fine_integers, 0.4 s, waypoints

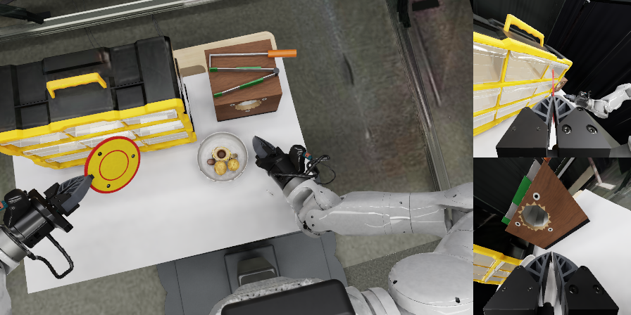R 371 -70 57, 86 36 -36, -2 -68 -74, 4. L 323 301 269, 56 -78 -28, -62 -62 49, 3. Camera 155 31 1025, 19 -4 -98, -21 -98 0
37098,-6969,5653,-20691,5420,-11692,402,32330,30066,26924,19734,-4121,11152,312

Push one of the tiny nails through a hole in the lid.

37420,-6859,6047,-20599,5427,-11766,0,33812,15705,34429,19917,-8676,7166,0
